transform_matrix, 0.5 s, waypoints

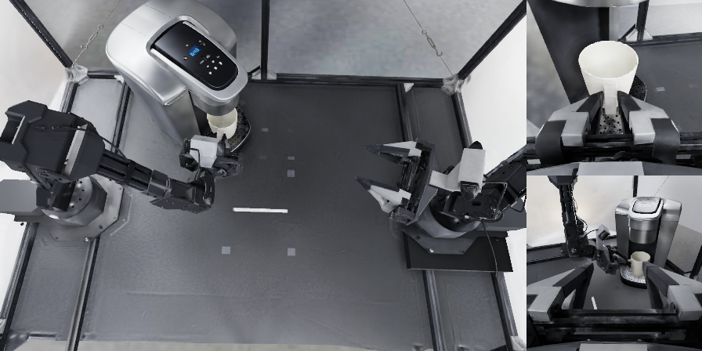R 17 -193 317, 34 94 0, 94 -34 1, 58. L 170 112 106, 93 -9 -36, -10 -100 -1, 16. Camera -216 -1 866, 35 0 -94, 3 -100 2
right matrix: -0.004 0.942 0.336 0.017 0.005 -0.336 0.942 -0.193 1.000 0.006 -0.003 0.317; gripper: 0.058
left matrix: 0.353 -0.099 0.930 0.170 -0.048 -0.995 -0.088 0.112 0.934 -0.013 -0.356 0.106; gripper: 0.016

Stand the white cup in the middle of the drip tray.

right matrix: -0.004 0.942 0.335 0.017 0.004 -0.335 0.942 -0.193 1.000 0.005 -0.003 0.317; gripper: 0.059
left matrix: 0.354 -0.091 0.931 0.170 -0.042 -0.996 -0.082 0.111 0.934 -0.010 -0.356 0.105; gripper: 0.013
